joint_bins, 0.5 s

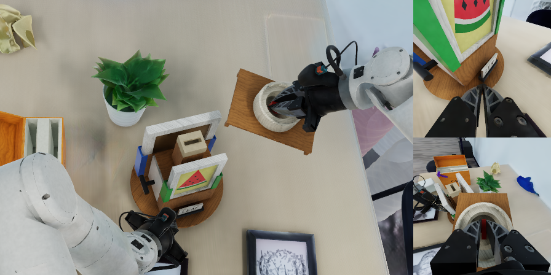R joints -143 47 125 -75 82 9 51, 541 -176 279, 24 60 -76, 95 -31 6, 8. L joints 167 73 -112 -115 -111 -29 29, 385 20 31, 53 -48 -69, -66 -75 1, 0. Camera 11 193 1170, 45 -21 -87, -9 -98 19

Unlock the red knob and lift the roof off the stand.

72 119 90 158 172 104 79 0 128 128 128 128 128 128 128 0
